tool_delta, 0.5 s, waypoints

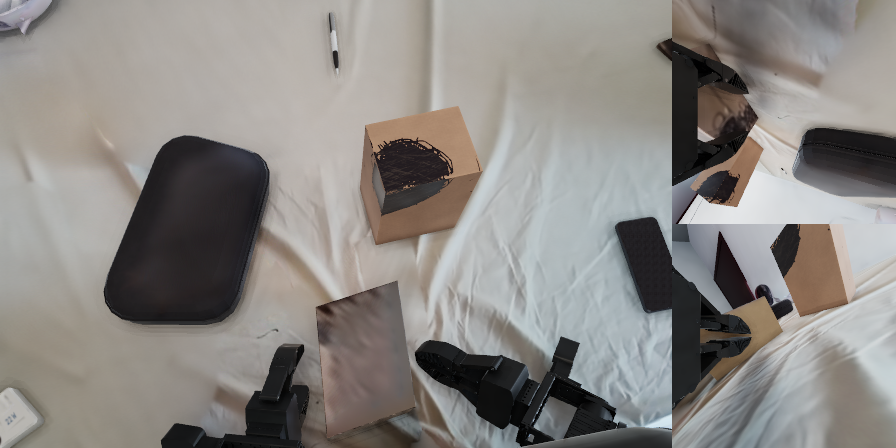R 132 851 145, -80 35 49, 5 85 -53, 5. L -55 852 125, 20 68 70, -8 -70 71, 66. Camera 904, 0 92 38, 100 0 0

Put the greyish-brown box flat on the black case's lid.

R484499524500499500500 L471501514500500500499
